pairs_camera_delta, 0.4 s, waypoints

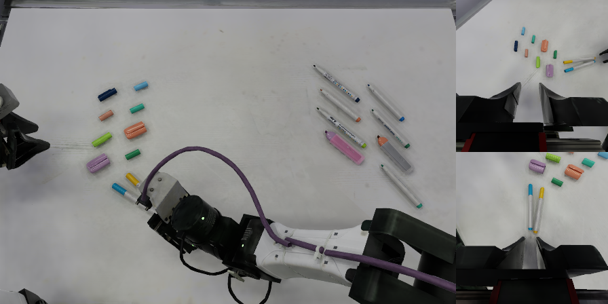R -106 129 783, -67 -16 73, 55 -77 34, 22. L -361 -33 781, 68 -30 67, 63 71 -33, 46. Camera 802, -1 -41 -91

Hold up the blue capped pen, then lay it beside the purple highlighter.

R: position x=-20 y=-4 z=+21 rotation rx=-0.4 ry=+1.3 rz=+0.3 grip=-1 | L: position x=+1 y=+0 z=+0 rotation rx=-0.6 ry=-0.1 rz=+0.0 grip=+1
